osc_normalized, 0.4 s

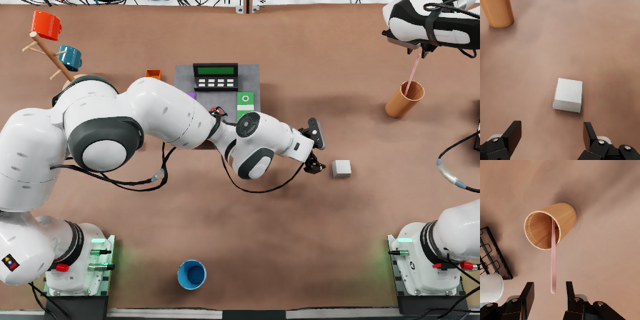R 560 -523 237, -4 -43 -90, 65 68 -35, 40. L 273 -229 88, 4 -69 -72, -99 -13 6, 74. Camera -99 22 1033, 36 1 -93, 0 -100 -1

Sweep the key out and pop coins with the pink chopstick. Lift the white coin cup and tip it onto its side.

[0.002, -0.003, 0.000, 0.000, -0.006, 0.005, 0.10, -0.052, -0.160, -0.084, -0.041, -0.040, -0.070, -0.66]
